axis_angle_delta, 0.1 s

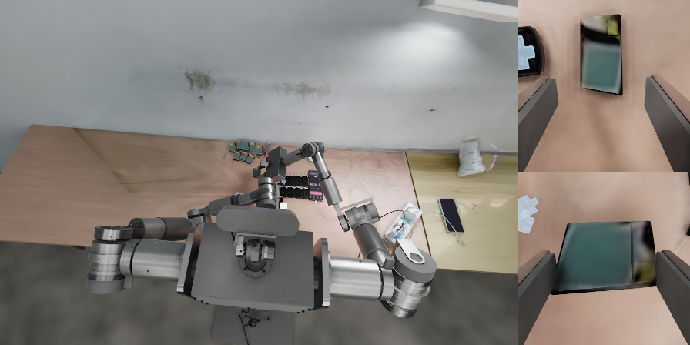R 502 26 91, 2 64 -77, 100 -4 0, 48. L 320 -67 60, 1 -20 -98, -100 -5 0, 43. Camera -125 -10 1236, 48 3 -88, 9 -100 1

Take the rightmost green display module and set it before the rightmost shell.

right position: 0.0 0.0 0.0; rotation: -0.16 -0.08 -0.98 0.1; gripper: 3.7
left position: 0.8 5.3 1.9; rotation: -0.98 -0.01 -0.18 5.1; gripper: 5.2
